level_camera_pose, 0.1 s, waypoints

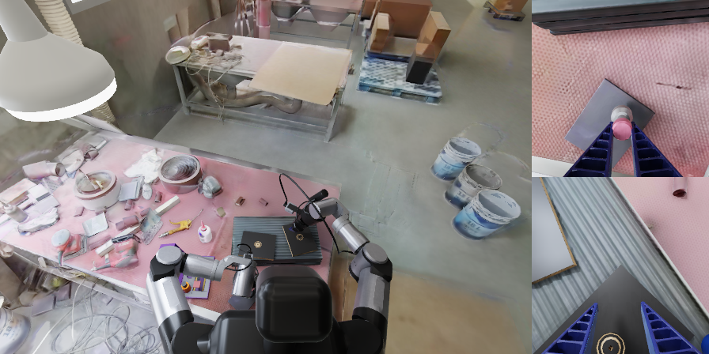R 153 1077 631, -44 86 25, 50 1 87, 45. L -53 1142 366, 2 96 27, 100 -1 -5, 20. Camera 1234, 1 75 66, 100 -2 0
R538769408456586525550501587045 L487785342502596527600499495020

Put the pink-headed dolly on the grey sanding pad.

R538769408457587524550501587046 L487786342502596528600499494006
